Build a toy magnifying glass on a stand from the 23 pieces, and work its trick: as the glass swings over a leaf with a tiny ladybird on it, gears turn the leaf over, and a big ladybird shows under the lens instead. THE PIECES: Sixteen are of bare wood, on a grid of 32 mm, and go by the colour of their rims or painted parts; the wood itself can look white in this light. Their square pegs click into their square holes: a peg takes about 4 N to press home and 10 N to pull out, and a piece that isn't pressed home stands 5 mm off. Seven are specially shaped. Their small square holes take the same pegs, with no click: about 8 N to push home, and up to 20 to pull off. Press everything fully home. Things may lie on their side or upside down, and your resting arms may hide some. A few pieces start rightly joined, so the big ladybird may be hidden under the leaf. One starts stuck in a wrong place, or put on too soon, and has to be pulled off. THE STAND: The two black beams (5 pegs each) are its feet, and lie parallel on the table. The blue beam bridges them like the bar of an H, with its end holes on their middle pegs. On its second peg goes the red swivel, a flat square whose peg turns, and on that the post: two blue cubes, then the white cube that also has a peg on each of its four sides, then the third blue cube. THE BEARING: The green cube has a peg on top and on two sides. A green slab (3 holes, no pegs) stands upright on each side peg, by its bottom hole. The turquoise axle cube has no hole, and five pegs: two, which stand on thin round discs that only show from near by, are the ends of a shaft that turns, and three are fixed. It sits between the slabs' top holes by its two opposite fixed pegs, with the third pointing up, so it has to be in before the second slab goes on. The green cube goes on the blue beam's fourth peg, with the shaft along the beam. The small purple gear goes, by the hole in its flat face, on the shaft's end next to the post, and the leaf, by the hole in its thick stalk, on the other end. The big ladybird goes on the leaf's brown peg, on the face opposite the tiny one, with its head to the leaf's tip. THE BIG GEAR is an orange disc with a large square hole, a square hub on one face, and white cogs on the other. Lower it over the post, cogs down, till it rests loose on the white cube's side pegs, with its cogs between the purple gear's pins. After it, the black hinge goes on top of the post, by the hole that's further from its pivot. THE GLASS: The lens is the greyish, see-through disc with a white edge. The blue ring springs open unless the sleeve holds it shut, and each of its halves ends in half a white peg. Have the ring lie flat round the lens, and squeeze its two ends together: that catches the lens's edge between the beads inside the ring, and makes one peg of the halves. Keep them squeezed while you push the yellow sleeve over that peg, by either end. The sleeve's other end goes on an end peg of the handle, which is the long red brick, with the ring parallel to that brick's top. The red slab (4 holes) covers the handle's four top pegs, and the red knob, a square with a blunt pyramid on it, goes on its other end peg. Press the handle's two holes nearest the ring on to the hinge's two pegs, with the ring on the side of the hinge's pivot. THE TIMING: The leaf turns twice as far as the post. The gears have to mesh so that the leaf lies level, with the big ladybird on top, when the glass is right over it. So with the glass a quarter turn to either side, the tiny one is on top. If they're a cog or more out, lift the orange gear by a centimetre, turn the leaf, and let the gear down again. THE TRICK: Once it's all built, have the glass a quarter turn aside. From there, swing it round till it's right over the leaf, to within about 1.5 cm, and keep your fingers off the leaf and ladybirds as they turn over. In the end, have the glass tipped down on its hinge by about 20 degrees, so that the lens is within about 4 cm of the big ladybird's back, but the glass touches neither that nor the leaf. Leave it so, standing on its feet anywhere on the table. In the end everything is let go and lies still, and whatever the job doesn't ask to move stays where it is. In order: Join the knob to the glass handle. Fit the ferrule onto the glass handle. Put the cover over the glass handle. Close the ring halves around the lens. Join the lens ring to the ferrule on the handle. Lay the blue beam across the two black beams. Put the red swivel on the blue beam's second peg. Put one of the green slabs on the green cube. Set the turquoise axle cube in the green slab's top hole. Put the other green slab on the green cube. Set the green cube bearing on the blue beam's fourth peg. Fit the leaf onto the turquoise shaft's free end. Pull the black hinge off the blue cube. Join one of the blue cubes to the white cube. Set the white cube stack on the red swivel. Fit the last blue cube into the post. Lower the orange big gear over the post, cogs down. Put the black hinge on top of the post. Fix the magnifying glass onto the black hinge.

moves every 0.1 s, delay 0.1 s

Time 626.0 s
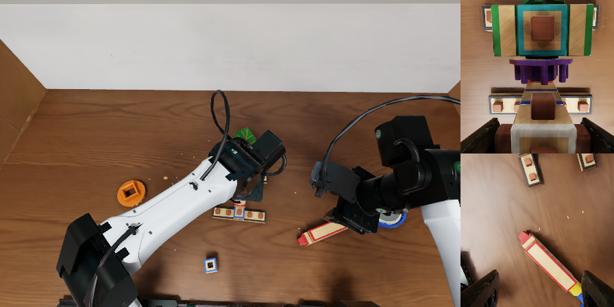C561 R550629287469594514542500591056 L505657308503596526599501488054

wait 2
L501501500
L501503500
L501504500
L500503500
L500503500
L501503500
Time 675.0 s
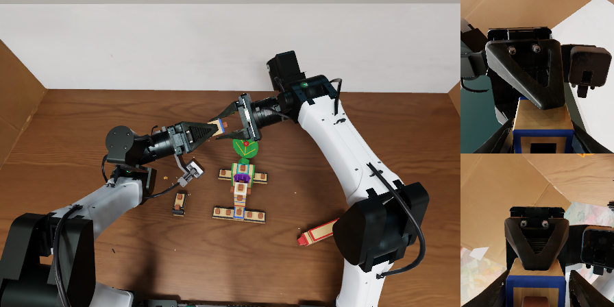C561 R490618330406531488529558424035 L492617328596490527492581557031

R500500499500500500470
R500500499500500500470
R500500499500500500470
hold
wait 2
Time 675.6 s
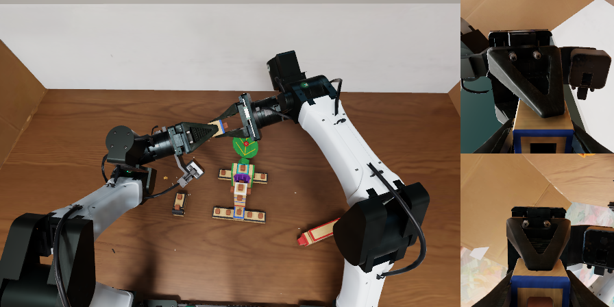C561 R490618330406531488529558424031 L492617328596490527492582557031

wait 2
L499499501500500500526
L499499501500500500526
L499499501500500500521
hold
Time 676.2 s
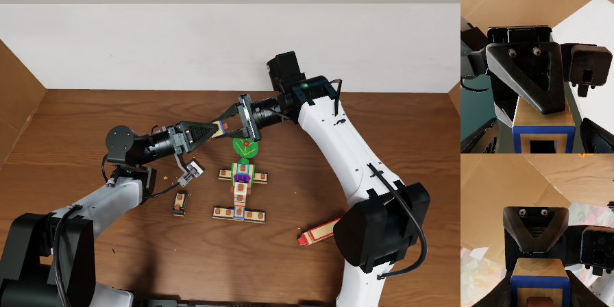C561 R489619330406531488529558424031 L492617329595490528492581557055

hold
hold
L500501498
L500502498
L500502498
L500502498
L500502498
L500502499
L500502498
L500502499
L500502499
L500502499
hold
L500502499
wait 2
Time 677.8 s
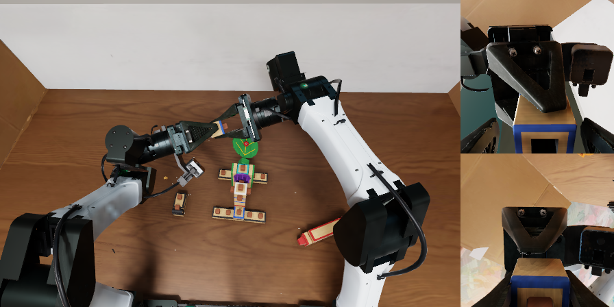C561 R489619329406531488529558424031 L492617329596490528492581558056

hold
hold
hold
L492501495
L485501491501499500500
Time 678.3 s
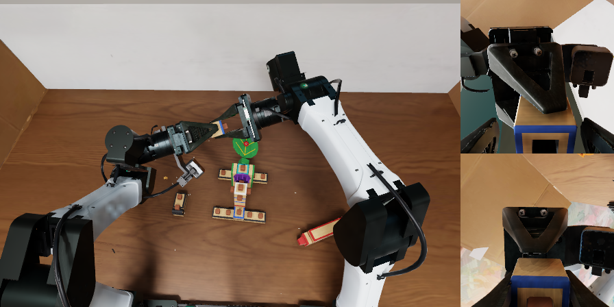C561 R489619329406531488529558423031 L492617328596490527492581558056

L487502490
L488505488
L488507487
L487508488497501500500
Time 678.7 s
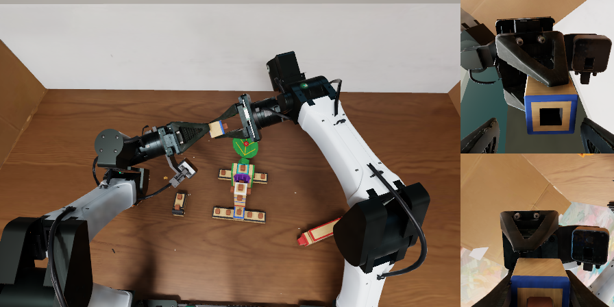C561 R489619329406531488529558424031 L487615328595489528491579560056

L490508489496501500500
L492508489496501500500
L493508491497501500500
L493507493497501500500
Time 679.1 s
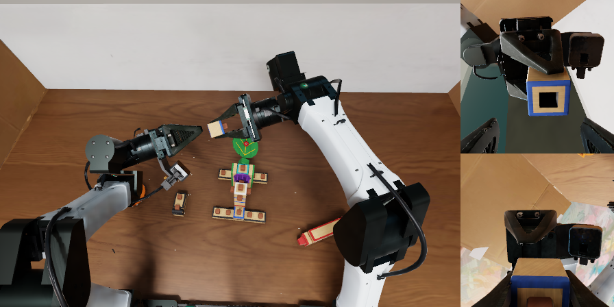C561 R489619329406531488529558424031 L483616326595489528491579560056

L493508495496501500500
L493510497496501500500
L496510497496501500500
L499512499495500499500
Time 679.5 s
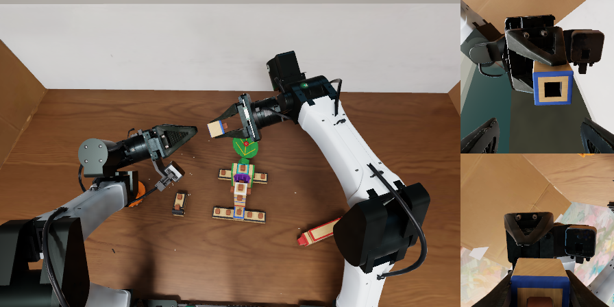C561 R489618330406531488529558424031 L480615325596489527491578562056

L500512500495500499500
L500512500495500499500
L500513500495500499500
L500513501495500499500
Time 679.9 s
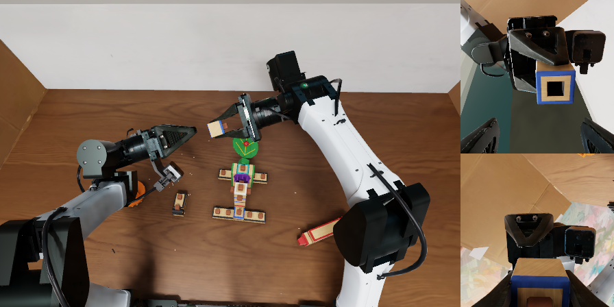C561 R489618330406531488529558424031 L480614325596489527492578561056

L500513501495499500500
L500513501495499500500
L500511500497499500500
L500510499
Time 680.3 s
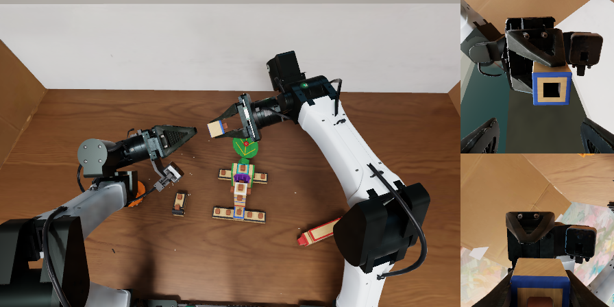C561 R489618330406531488529558424031 L480615325596490527492580559056

L500510499
L500510499
L500510499
L500510499
L500509500
L500506500
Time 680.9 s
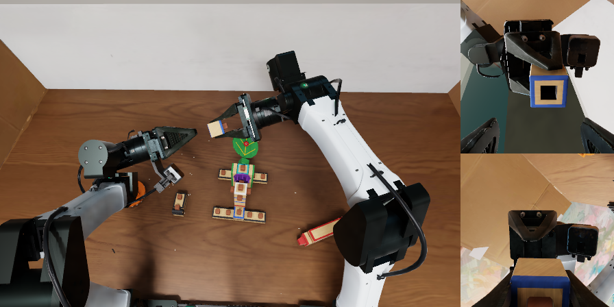C561 R489618330406531488529558424031 L480616325596490527492580559056

L500504501
L500504501
L500503501
L500503501
L500503501
L500503501
L500503501
L500503501
L500503501
L500503502
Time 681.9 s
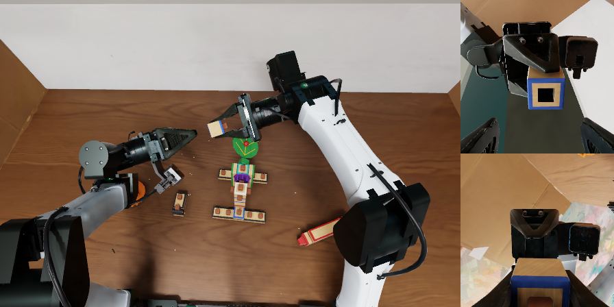C561 R489618330406531488529558424031 L480617325596490527492580559056

L500502502
L500502502
L500502502
L500502501
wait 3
